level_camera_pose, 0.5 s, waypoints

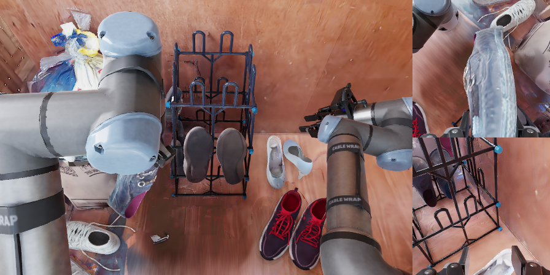R 340 718 548, -63 68 38, 52 1 85, 50. L -122 506 298, -9 100 3, -70 -9 71, 48. Camera 1065, 0 83 56, 100 0 0
R585680387437568538552501585050 L470627325491600503430491571048

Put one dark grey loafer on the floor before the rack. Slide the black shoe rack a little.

R613673385452577542565500576051 L497664302469589467477526594007
